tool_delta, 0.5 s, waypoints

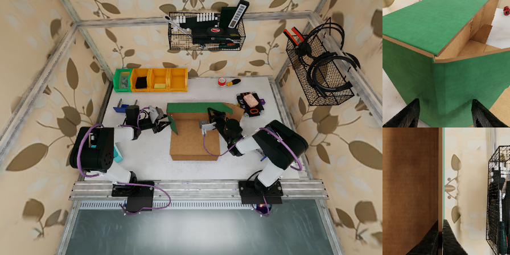R 70 671 475, -48 1 88, 0 -100 2, 3. L -155 726 454, 83 36 43, 46 -1 -89, 48. Camera 840, -3 87 49, 100 4 0

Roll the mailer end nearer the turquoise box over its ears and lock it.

R501498499501501500497 L503501510538502486501
